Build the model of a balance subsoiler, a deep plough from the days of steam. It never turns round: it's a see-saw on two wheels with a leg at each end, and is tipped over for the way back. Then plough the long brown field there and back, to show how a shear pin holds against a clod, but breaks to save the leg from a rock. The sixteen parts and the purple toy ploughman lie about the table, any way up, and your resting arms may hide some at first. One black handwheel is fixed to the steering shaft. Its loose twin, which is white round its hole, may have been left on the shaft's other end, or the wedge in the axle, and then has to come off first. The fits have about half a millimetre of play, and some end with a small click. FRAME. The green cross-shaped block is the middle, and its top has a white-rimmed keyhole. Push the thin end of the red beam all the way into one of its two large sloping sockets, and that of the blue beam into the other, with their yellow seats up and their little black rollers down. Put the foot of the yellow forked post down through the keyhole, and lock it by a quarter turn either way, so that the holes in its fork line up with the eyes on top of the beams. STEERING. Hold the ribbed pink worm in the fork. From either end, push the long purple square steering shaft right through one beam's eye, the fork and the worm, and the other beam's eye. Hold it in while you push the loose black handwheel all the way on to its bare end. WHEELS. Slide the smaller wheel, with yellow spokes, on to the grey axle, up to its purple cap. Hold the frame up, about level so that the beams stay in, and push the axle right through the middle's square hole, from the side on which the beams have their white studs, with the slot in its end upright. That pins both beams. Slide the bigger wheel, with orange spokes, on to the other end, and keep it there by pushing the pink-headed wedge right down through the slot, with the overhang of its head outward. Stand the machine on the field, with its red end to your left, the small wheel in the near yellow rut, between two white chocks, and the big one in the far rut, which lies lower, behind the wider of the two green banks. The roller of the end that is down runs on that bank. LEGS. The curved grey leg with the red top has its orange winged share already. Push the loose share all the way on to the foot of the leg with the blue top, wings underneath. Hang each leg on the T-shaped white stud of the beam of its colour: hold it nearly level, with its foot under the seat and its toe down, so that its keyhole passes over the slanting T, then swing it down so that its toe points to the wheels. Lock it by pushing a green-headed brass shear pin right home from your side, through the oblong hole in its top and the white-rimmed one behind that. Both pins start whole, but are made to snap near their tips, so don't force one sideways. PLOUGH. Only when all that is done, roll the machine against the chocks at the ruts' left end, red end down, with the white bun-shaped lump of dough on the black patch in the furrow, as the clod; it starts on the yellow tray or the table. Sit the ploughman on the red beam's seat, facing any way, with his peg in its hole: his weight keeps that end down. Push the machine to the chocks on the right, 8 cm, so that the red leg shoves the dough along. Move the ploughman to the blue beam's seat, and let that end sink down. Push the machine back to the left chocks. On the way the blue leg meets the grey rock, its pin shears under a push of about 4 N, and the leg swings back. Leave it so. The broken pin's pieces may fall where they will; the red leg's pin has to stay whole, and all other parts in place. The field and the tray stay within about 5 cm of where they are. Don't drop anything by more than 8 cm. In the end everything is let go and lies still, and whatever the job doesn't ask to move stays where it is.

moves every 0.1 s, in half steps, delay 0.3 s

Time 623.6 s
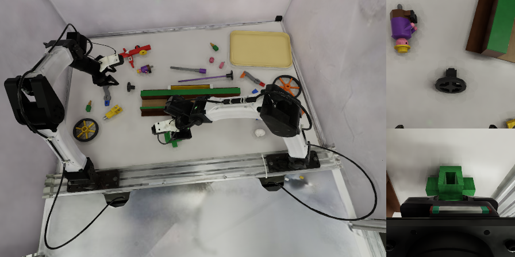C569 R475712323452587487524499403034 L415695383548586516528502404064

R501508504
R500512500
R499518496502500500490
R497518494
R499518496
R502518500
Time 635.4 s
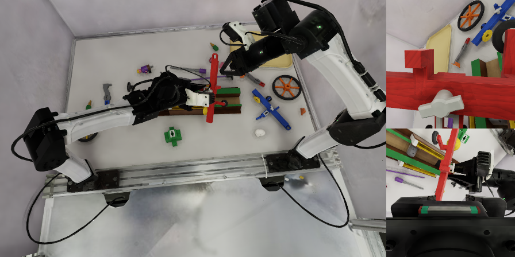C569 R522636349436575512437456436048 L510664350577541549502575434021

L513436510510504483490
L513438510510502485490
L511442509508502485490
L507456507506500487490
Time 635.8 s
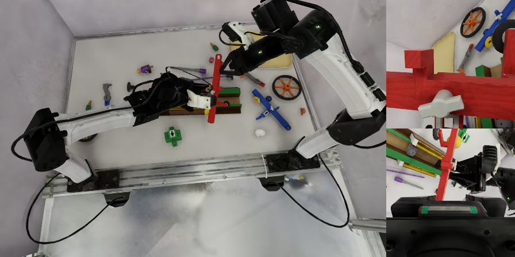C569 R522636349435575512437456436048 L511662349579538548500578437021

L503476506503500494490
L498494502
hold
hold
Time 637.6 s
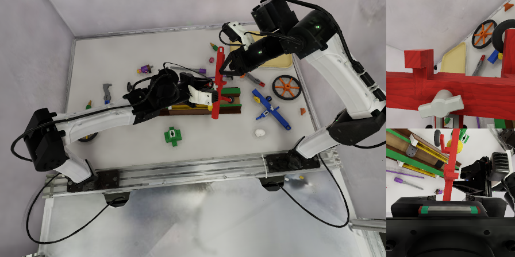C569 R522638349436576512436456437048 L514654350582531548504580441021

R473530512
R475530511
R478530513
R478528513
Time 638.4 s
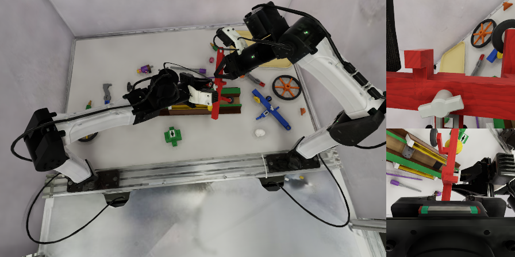C569 R518641349435575511437455437048 L513655350582531548504580440021

R481524511
R485518508504500497500
R489516508
R491516507
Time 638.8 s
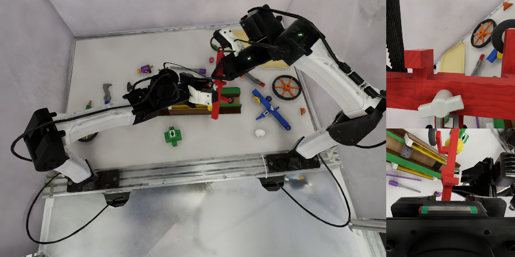C569 R517643349435575511437455437048 L513654350582531548504580440021

R491518507504500497460
R493518507504500497460
R493518507503500496466
R490514503504500497487 L502502500500500500481
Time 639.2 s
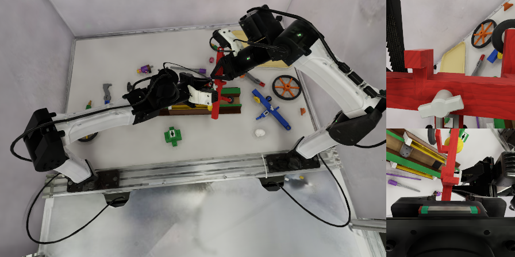C569 R516643349434575511438455436041 L513654350582531548504580440021

R492512503504500497487 L502500500500500500481
R492512503502500498487 L502500500500500498481
R492508501 L504496499
R494504501 L506494497
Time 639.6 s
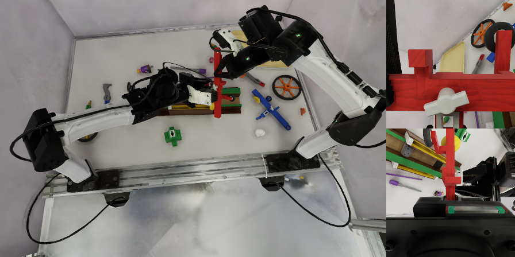C569 R516644350435575512437455437014 L513654350582532548504580440020

R494504499 L506494497
R494504501 L506494497
R494504501 L506494499
R494504499 L504494499
R494504499 L504494501
R494504501 L504494501
R504488497500500502490 L492496503500496500523
R512472496501500506490 L483498506498492502523
R506486497501500504490 L492500501500496500522
R500502500500500500490 L503506494500502502500
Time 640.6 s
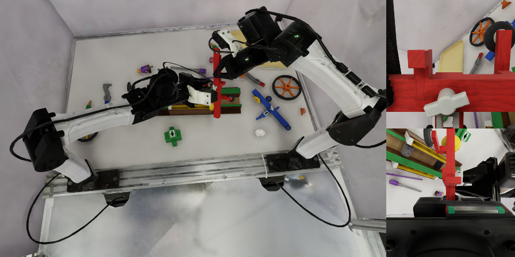C569 R516645350435575512437456437014 L513655350582533548503580440020

L479520491495500507500
L448530491491494511500
L409532482477482511500
R504496499 L379532470463472513500
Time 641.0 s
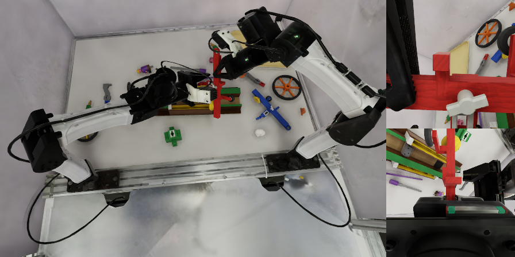C569 R516645350435575512437456436014 L512652351581530550507580440042

R504496501 L351542475437450512500
R504496501 L336562480415432513500
R504496501 L322600481393420516500
R504496499 L312630479378416522500
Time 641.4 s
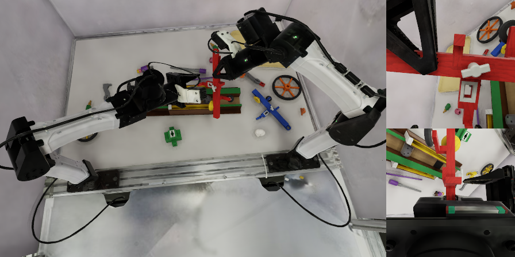C569 R515645350435575512437456436014 L499646347578531555516574435042

R504496501 L307640473372412525500
R502496502 L302640466368410526500
R502494502 L314628452376416525500
R502494502 L327616440382424522500
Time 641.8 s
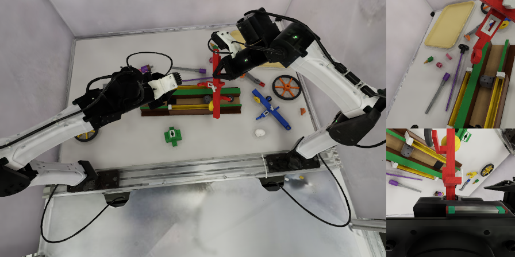C569 R516645350435575512437456436014 L479650347560552560541545420042

R500494502 L369602425400444519500
R500494502 L402594414412460518500
R487472496492504517490 L455556417446474503500
R477450491482506535490 L492516428479480491500
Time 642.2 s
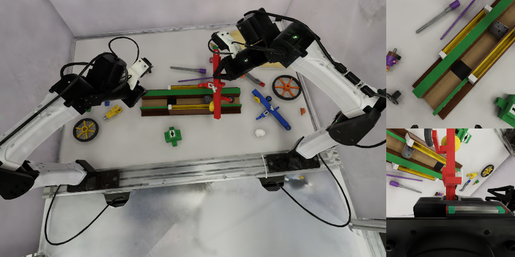C569 R516646350436576512437456437014 L453660348535580549573509433042

R448404471464508563490 L536476441503474459500
R425364452451508587490 L567452445518470435500
R420350442444508596490 L597442471514464409500
R422352444442506597490 L617442500506462392500
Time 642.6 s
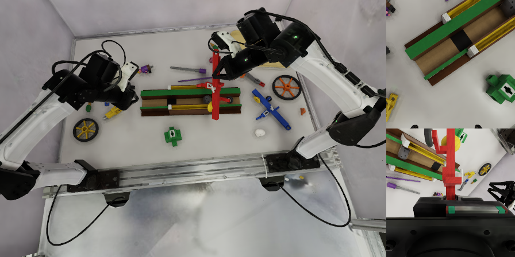C569 R514644349432573510438450440013 L447663341532586539583494445042

R433376450452502581490 L622442524492466380500
R444396459462498566490 L621440528487472373500
R463424479476498544490 L603422514482484367500
R479444493486500528490 L588400496483496361500
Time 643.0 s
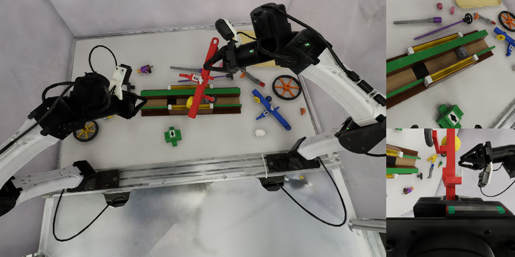C569 R504625343407538504464415463013 L462650335561556556579457457042

R489466495494500517490 L566394477480510363500
R493480495498498512490 L550396463478520368500
R495486493501498510490 L534394455485528385500
R495488493501496508490 L524390452493532400500
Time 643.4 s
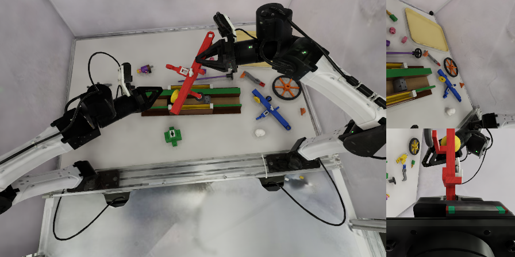C569 R500617342403524502477407472013 L474642338577521560548419467042

R497492492501496506490 L529420472497524434500
R497494490501496506490 L537462491499518466500
R497496492 L536504501497510490500
R497498492 L531520504496506503500
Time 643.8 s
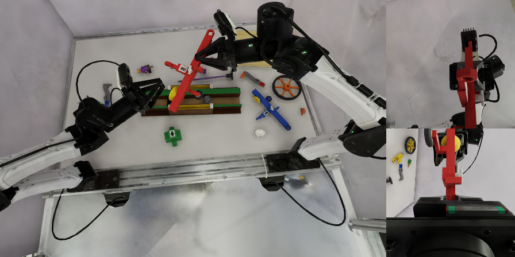C569 R499616342402521502479406473013 L478623333581476553491405470042

R499496494 L522518499499506506500
R499496494 L520518499499504508500
R499498494 L520524501499504510500
R499502496 L522526501500504512500
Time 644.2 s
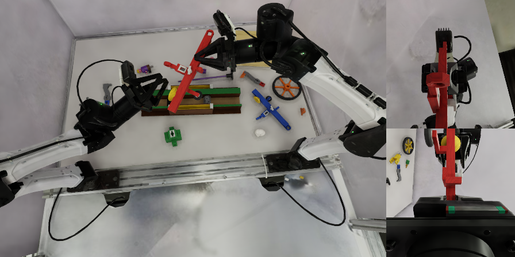C569 R499615342402519502481406473013 L480618332579464550477407471042

R500504498 L520528501498504512500
R500504502 L516524502499502510500
R500504502 L510518501499502508500
L506512501499500506500
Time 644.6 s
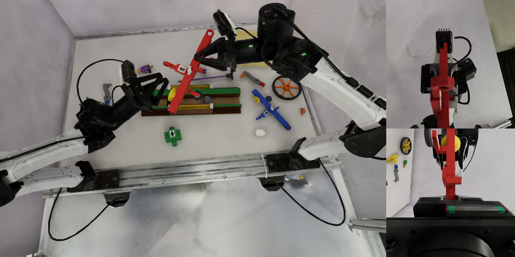C569 R499614341402518501482406472013 L481618332580465549477407471042

L504510501
L502506502
hold
hold
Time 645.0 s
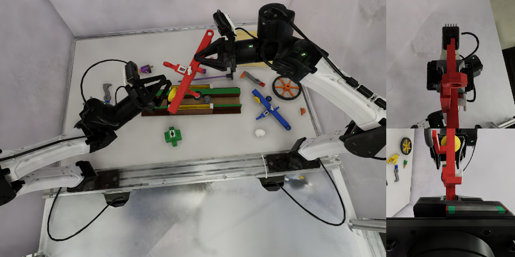C569 R499614341402518501482406472013 L482620332581467548479406472042

hold
hold
hold
L511502507501498504500
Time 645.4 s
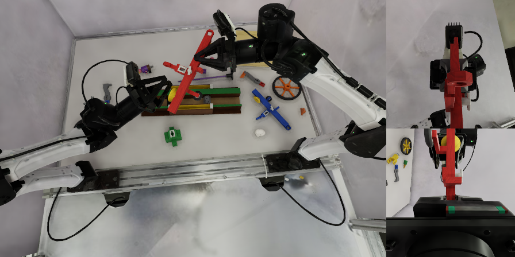C569 R499615341402518501482406472013 L483621332582469548480406472042

L522508511501496510500
L528500514503496508500
L526494517503496504500
L525494519
L523496521498496502500
L523496519
L518492516
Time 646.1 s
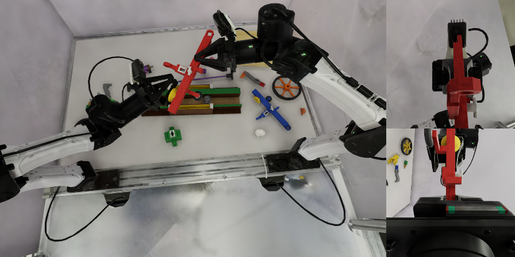C569 R499615341402519501482406472013 L487621334583471548483406471042

L512494511
L510498511
L510498511
L508498511
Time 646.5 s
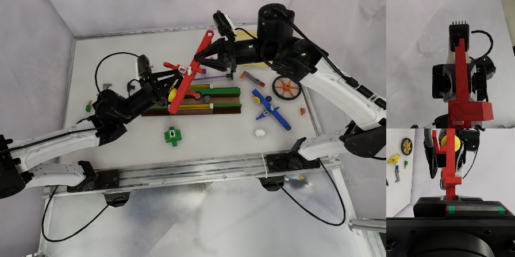C569 R499615341402519501482406472013 L491620336583471548484406471042

L505498509
L503500506
L501494504499498496500
L498488502499498492500
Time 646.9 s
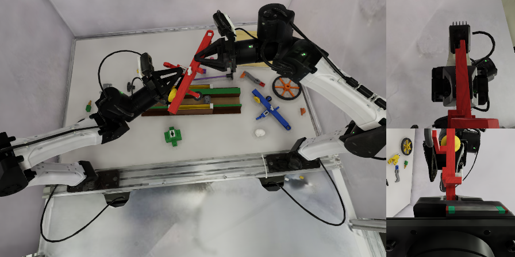C569 R499615341402519501482406472013 L493619337583472548484405471042

L496490503499498492460
L494488503499498492460
L494486503501500492473
L495496505499498496491
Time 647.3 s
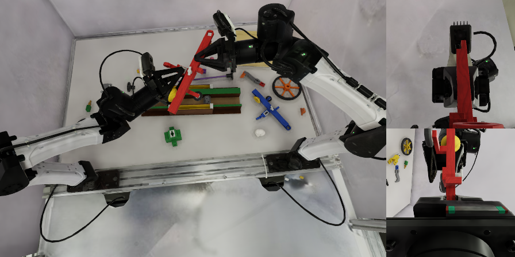C569 R499615341402519501482406472013 L493619337583472548485405472035

L496496503500498498491
L495496505500498498491
L496496503
L496498503
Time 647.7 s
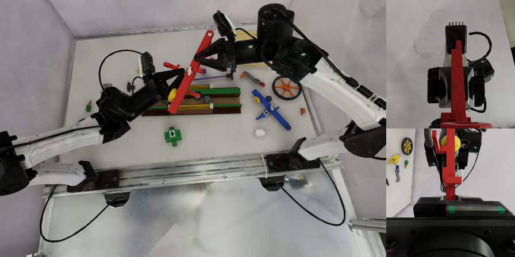C569 R499615341402519501482406472013 L493618337582470548482406472010

L496498503
L496498503
L496498503
L496498503
hold
R501502504500500500523 L496500503500500500491
R501506508500502500523 L494500503503502504491
R501502504500500500522 L498500500500502502491
R500500500 L502500498500500500491
R520490501504500499500 L503500496
R539480505506500501500 L503500496
R565508518512502486500
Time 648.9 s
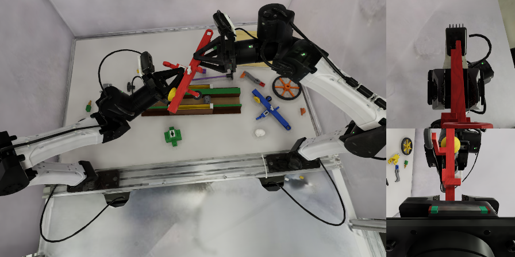C569 R499615341402519501482406472035 L493618338582470549482406472010

R584534525519502473500 L503500496
R593584520533494447500 L503500496
R592628510541482426500 L501498496
R592676496544472405500 L501496496
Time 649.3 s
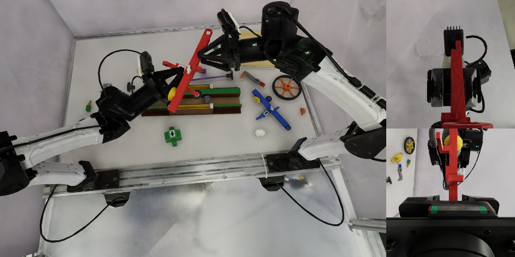C569 R503616343402521503479406472036 L493618338582470550482406472010

R591710490544466391500 L501496496
R600722493545464385500 L499496496
R609708498549464386500 L499496496
R603678502551466396500 L499496496
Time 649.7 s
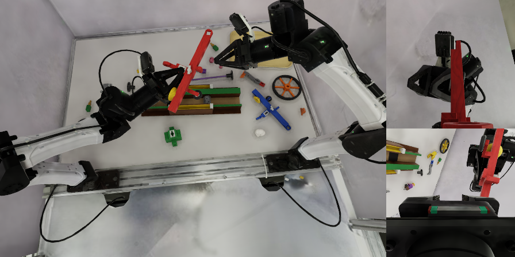C569 R516630348413548506455423455036 L493619338582471550483405472010

R594648512552470408500 L500496498
R579608516545476427500 L500496498
R567582515538480440500
R531552490527482472500 L487524510508496515491
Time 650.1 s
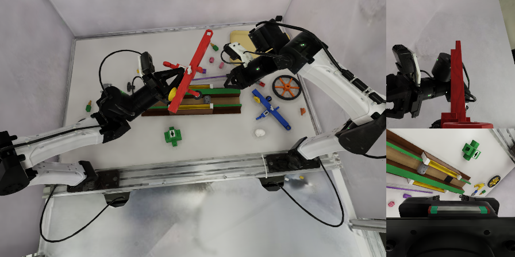C569 R529657348444582509434463435036 L493619338582471549483405472010

R497532464518482498500 L476552519514492532491
R462526426515472524511 L456592536526486559491
R439522403516466542511 L440628550535480582491
R415534392520454556515 L426658552540482602491
